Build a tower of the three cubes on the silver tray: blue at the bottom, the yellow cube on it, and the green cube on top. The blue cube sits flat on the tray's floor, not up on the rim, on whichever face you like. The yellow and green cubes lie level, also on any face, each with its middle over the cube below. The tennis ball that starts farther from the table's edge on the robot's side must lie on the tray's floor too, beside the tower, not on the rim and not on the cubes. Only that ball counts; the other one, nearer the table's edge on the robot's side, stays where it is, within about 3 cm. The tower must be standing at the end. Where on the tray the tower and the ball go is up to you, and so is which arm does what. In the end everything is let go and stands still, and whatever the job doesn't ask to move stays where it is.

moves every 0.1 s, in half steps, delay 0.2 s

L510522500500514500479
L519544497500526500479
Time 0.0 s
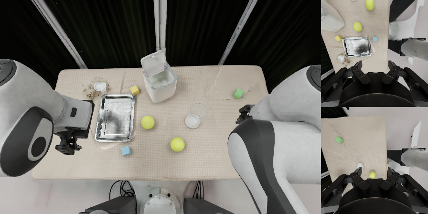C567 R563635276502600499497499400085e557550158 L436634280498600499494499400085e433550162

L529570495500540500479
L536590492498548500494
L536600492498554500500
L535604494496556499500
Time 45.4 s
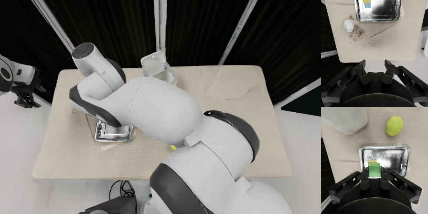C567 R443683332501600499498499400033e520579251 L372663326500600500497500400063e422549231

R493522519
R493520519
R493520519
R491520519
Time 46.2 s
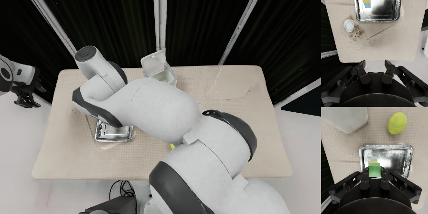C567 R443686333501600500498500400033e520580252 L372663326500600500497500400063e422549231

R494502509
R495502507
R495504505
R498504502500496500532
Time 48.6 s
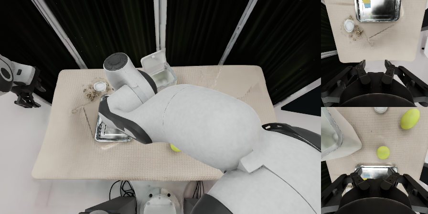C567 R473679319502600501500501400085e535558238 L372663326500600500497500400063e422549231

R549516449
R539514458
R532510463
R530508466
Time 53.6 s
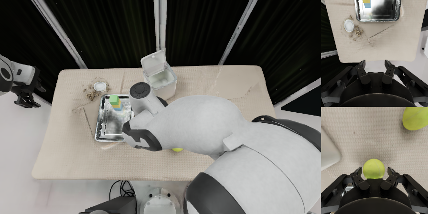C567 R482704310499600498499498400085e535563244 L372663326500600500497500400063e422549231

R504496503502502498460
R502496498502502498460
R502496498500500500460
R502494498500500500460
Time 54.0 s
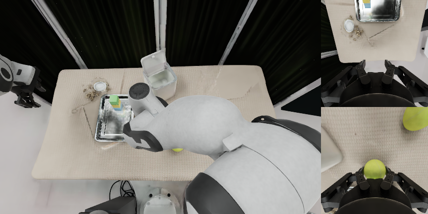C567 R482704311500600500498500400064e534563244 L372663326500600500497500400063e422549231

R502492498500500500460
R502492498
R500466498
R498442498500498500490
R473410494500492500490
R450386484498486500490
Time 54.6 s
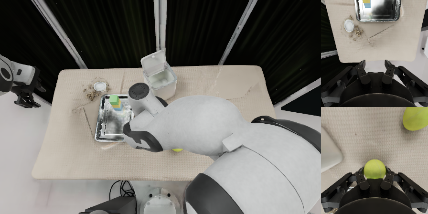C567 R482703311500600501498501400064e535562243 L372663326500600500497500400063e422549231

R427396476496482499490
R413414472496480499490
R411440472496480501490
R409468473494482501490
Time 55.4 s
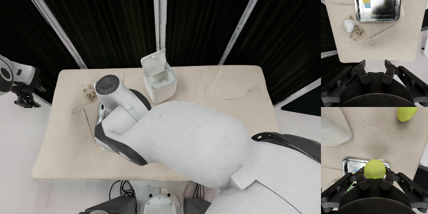C567 R460683306500600503513503401064e531558236 L372663326500600500497500400063e422549231

R418542493494486499490
R432542495494488499490
R449542500494492499490
R465538503494494499490
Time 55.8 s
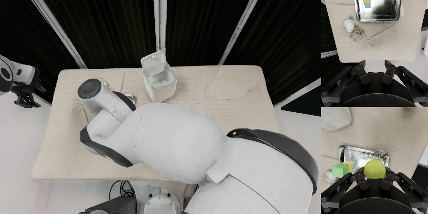C567 R448687304499600502520502402064e526562238 L372663326500600500497500400063e422549231

R475534502494496499490
R479530503
R482526501
R482524501498496500490
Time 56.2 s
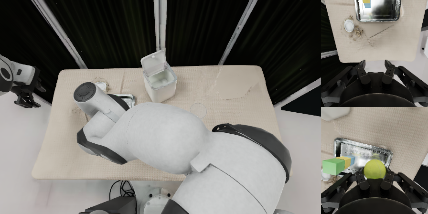C567 R445691304500600501522501403064e523566241 L372663326500600500497500400063e422549231

R482524499
R480524499
R482520501
R483516503
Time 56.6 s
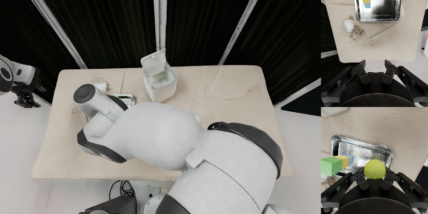C567 R444694304500600501524501403064e522568242 L372663326500600500497500400063e422549231

R487512506
R489508506
R489508506
R489508504
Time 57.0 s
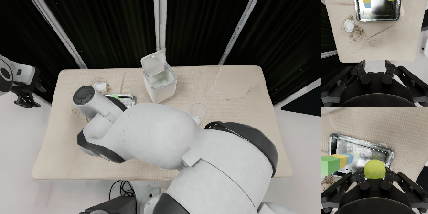C567 R443695304500600501524501403064e521569243 L372663326500600500497500400063e422549231

R491508505
R494506501
R496504499
hold
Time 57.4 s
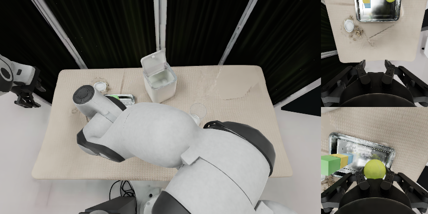C567 R442696304500600501524501403064e521569243 L372663326500600500497500400063e422549231

R498498498
R498496498
R500496498
hold
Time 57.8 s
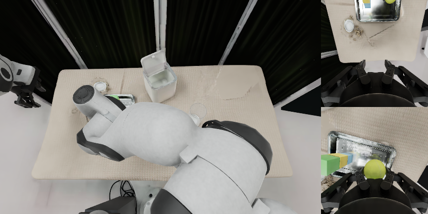C567 R441696304500600500524501403064e521570244 L372663326500600500497500400063e422549231

R504498499
R504498499
R504498499
R504498499
R504498499
R504498499
R504498499
R504498499
R502498498
R502498498
R503498496
R503498496
R502512498
R504524499
R504534499498498498490
R502540500
R499538504
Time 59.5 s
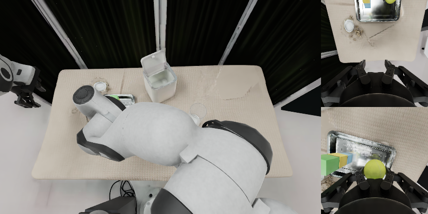C567 R442697304500600500524500403064e521570244 L372663326500600500497500400063e422549231

R495534505
R492526509
R490520513
R490516513
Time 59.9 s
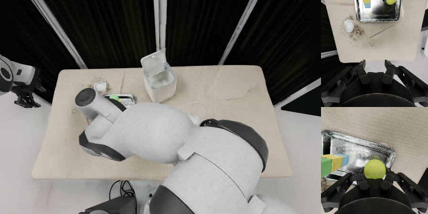C567 R443701302502600499525498403064e520571245 L372663326500600500497500400063e422549231

R490516515
R490516515
R490516515
R490514515
R490514515
R490512513502500502521
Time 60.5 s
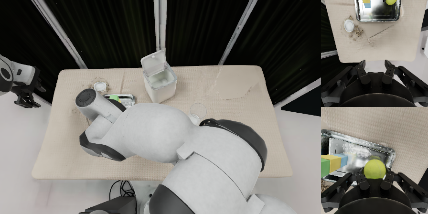C567 R443701303502600499525498403064e520572245 L372663326500600500497500400063e422549231

R491510509502500502521
R493504505502500500521
R496500501502500500515
R498476500
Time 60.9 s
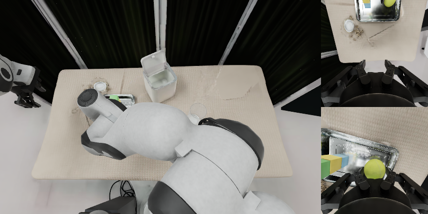C567 R442703304500600499524499403083e519573246 L372663326500600500497500400063e422549231

R498454498
R503418496
R507388493
R512362486
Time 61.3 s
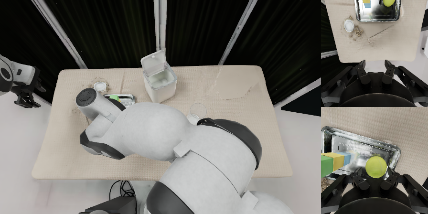C567 R440701306499600501525501403085e520572245 L372663326500600500497500400063e422549231

R515348480
R516358476492500499500
R518374475492500501500
R518418477492500501500
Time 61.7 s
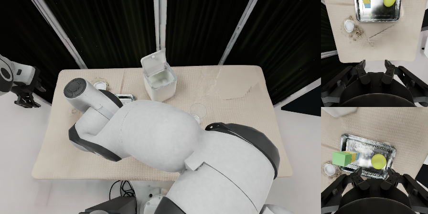C567 R439682307501600503524503403085e522566240 L372663326500600500497500400063e422549231

R518458477492500501500
R516486476490500500500
R514498474490498500500
R514498474490498500500
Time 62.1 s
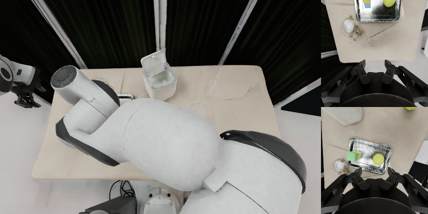C567 R440672307500600504524504403085e525562237 L372663326500600500497500400063e422549231

R512498474490500500500
R513498480492500501500
R510494485
R509492491
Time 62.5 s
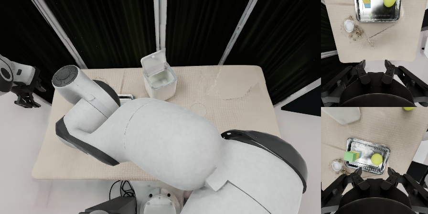C567 R441673305500600500524500403085e526561237 L372663326500600500497500400063e422549231

R507490493
R505492495
R503494496
hold
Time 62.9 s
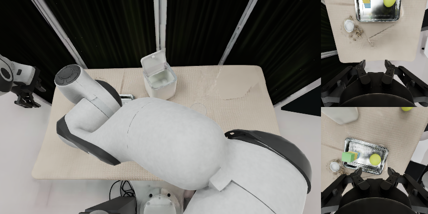C567 R442672304500600499525499403085e526561236 L372663326500600500497500400063e422549231

hold
R498504502
R497504504
R497502504
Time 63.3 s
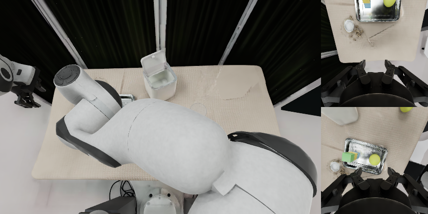C567 R442671304500600499525499403085e527560236 L372663326500600500497500400063e422549231

R497502504
R497502504
R497502504
R497502504
R497502504
R497502504
R497502504
R497502504
R497502504
R495502503
R496502501
R496502501
R496502501
R496502501
R496502501
R496502501
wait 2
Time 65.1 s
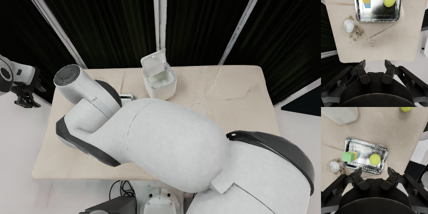C567 R442672304500600499525499403085e527560236 L372663326500600500497500400063e422549231

done
